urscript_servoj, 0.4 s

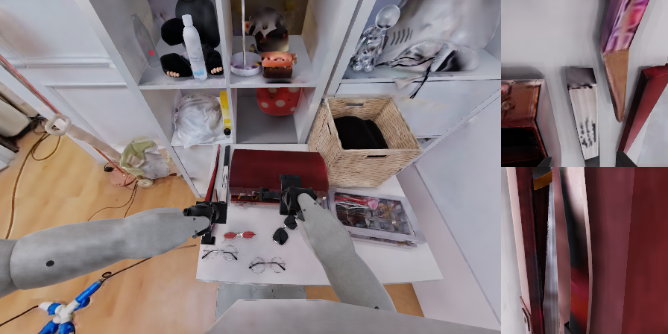R joints 4 -13 28 119 93 -34 85, 450 -72 159, 47 -2 -88, 88 -4 47, 88. L joints 44 63 -88 -125 -76 -12 61, 403 186 127, 45 -3 -89, 7 100 1, 29. Torso joints -248. Base. Head 0 58. Camera 160 60 804, 53 0 -85, 0 -100 0
servoj([0.0690, -0.2330, 0.4959, 2.0796, 1.6221, -0.5881, 1.4775]) # right
rq_move(5) # right
servoj([0.7621, 1.1039, -1.5376, -2.1805, -1.3283, -0.2153, 1.0690]) # left
rq_move(172) # left
set_torso([-0.248])
set_base([0.000, 0.000, 0.0000])
set_head([0.0000, 1.0039])

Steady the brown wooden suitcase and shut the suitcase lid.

servoj([0.0915, -0.2179, 0.4788, 2.0515, 1.6180, -0.5677, 1.4616]) # right
rq_move(7) # right
servoj([0.7616, 1.1040, -1.5379, -2.1805, -1.3289, -0.2152, 1.0702]) # left
rq_move(171) # left
set_base([0.000, 0.000, 0.0003])
set_head([0.0000, 1.0052])
